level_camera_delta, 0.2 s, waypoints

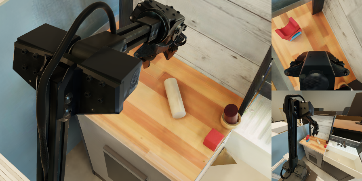R 39 541 440, -8 95 31, 91 -6 41, 42. Camera 657, 0 83 55, 100 0 0

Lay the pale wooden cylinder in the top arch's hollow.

R516517477489509501506
